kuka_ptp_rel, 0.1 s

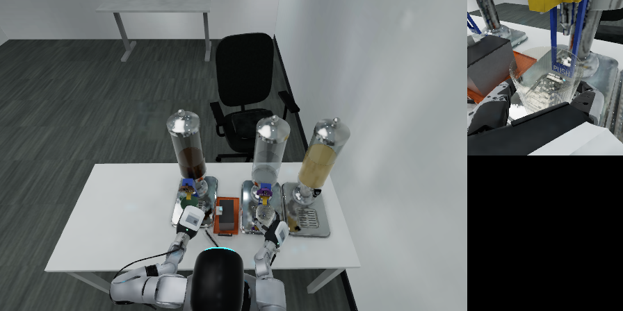R joints 7 -6 12 -7 -14 27 -33, 370 -169 94, 79 50 -35, 53 -85 -2, 81, tips 12 87 174, 11 188 178, -1 112 104, -22 117 102, -41 127 102. L joints -6 68 -55 -42 69 50 -10, 316 134 143, 36 -9 -93, 87 -32 36, 90, tips 13 85 167, 17 196 177, 17 112 102, 38 117 97, 57 126 94. Camera -128 -36 1108, 65 2 -76, 4 -100 0

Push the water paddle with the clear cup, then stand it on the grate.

R: PTP_REL {A1 -0.04, A2 -0.10, A3 0.04, A4 0.03, A5 0.03, A6 0.03, A7 0.02}
R: GRIP(35.9)
L: PTP_REL {A1 0.04, A2 0.02, A3 0.32, A4 0.04, A5 -0.18, A6 -0.29, A7 -0.01}
L: GRIP(96.0)
